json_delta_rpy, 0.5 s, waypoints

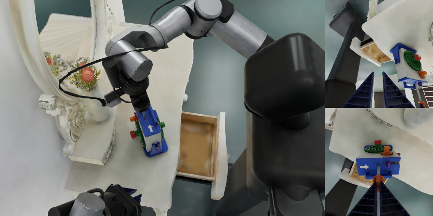R 418 -118 310, 0 -2 -100, 47 -88 2, 7. L 387 170 250, -27 -42 -87, 84 -54 0, 20. Camera 280 334 1124, 7 -49 -87, -99 -14 0

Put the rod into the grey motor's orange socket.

{"right": {"position": {"x": -0.8, "y": -0.9, "z": -9.7}, "rotation": {"roll": -0.2, "pitch": 0.2, "yaw": -0.1}, "grip": 0.00}, "left": {"position": {"x": 0.0, "y": -0.1, "z": 0.1}, "rotation": {"roll": 0.0, "pitch": -0.1, "yaw": -0.4}, "grip": 0.20}}
